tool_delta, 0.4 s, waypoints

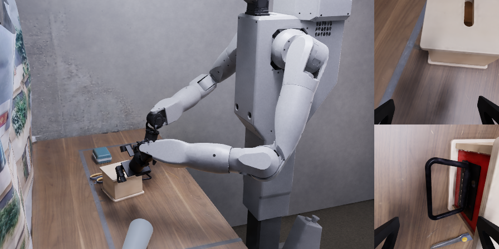R -192 827 1753, -22 96 -15, -82 -27 -51, 88. L -240 786 1524, -43 77 47, 77 3 64, 89. Base. Head 0 55. Camera 936, 0 34 94, 100 0 0

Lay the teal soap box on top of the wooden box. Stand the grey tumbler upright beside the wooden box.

R392521476504488508502 L399430413483468539501 B500500500
